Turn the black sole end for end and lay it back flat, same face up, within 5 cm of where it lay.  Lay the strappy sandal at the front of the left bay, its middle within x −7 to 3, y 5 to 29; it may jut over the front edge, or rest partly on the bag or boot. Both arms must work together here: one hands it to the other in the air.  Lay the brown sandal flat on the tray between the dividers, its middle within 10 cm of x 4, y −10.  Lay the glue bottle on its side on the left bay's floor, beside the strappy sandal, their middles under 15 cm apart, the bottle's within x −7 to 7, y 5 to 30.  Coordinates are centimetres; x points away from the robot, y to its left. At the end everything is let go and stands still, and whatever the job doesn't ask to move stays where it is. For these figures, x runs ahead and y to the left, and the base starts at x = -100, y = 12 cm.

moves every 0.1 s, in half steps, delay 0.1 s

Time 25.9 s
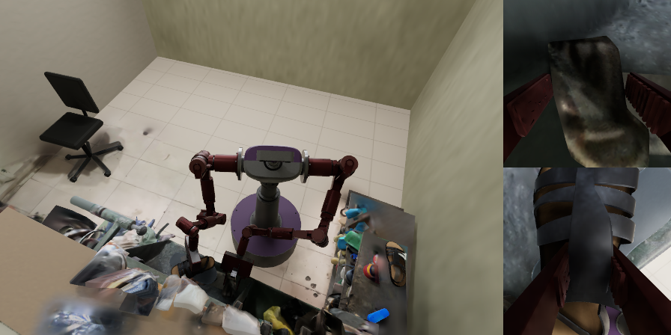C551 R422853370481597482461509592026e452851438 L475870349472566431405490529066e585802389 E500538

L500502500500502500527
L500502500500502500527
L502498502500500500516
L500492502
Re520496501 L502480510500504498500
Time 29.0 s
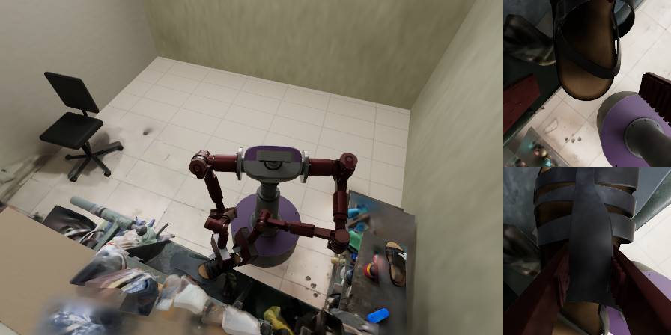C551 R457854373481596481457509590026e469849446 L483850380460590486464499593092e603778376 E500538

L492530494
L492530494
L490526494
L490524496
L492520498
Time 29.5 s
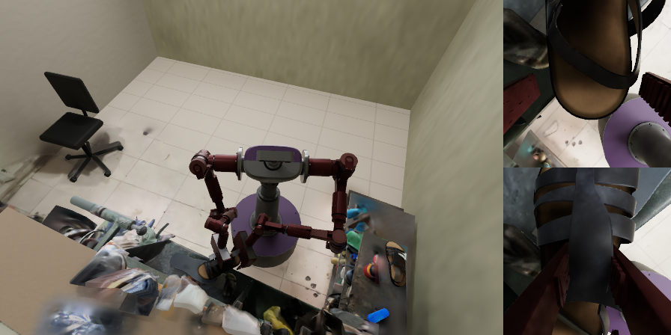C551 R457854373481596481457509590026e469849446 L480857379460590485464499593092e601781377 E500538

L492518498
L494512498
L496508498
L498504498
hold
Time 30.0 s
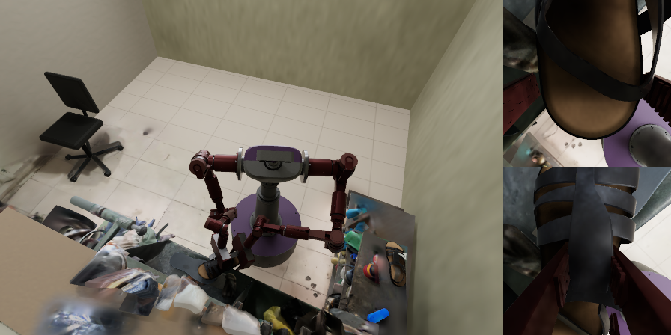C551 R457854373481596481457509590026e469849446 L479860378460590485464499593092e599783378 E500538

hold
hold
L500500500500498502460
L500500500500498502460
L500500500500500500473
L500500502500500500475
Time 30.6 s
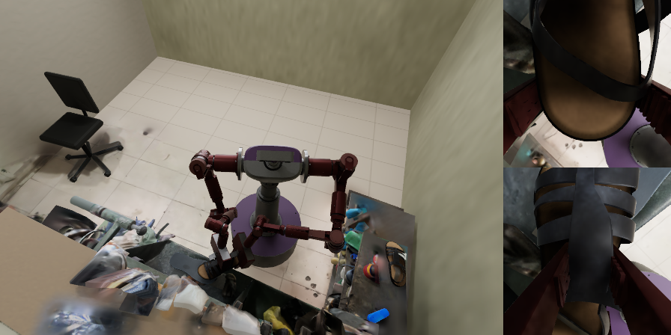C551 R457854373481596481456509590026e469849446 L478861379459590485465500594070e599783378 E500538

L500500500500500500476
L500500500500498500476
L500500500500500500476
hold
R500500500500500498514
R500500500500500498514
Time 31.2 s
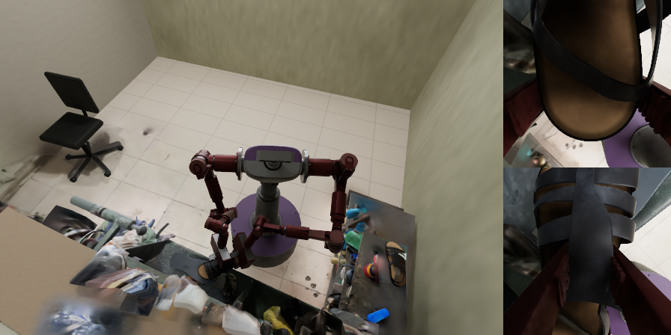C551 R457854373481596481456509590028e469849446 L479861378460590485465500594069e599783378 E500538

R502494502500500500509
R502488504
R496476504500502498500
R488466507500506496500
R464462508498520494500 L508492502500496500490
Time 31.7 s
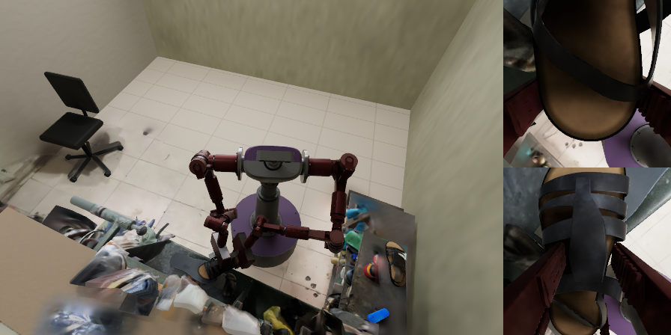C551 R457850374482597481458510590041e469848443 L479861379460590485465500594069e600783378 E500538

R440462507496530490500 L516484501
R416474506497540486500 L536464504500492500490
R398486505499548484500 L556444503500484498490
R396500503505552482500 L574426502500480498490
R400510501509552482500 L586414502500478498490
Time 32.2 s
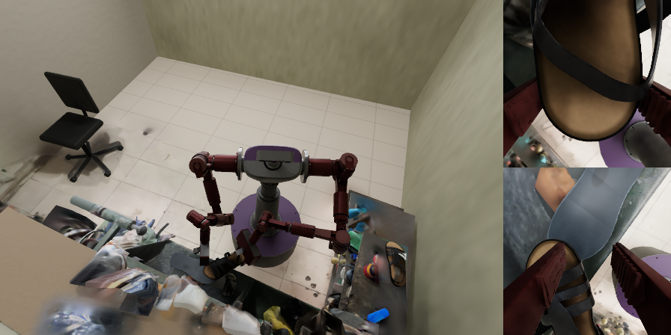C551 R437844376487598486493513599041e464845433 L488852380462591482456499590069e606779376 E500538

R410528499511548481500 L592412501504476498490
R416542498513546483500 L594414501506474500490
R434554499513538485500 L598418499510472503490
R452560496511528489500 L602420497514470505490
R472556497508516494500 L600440489514464509490
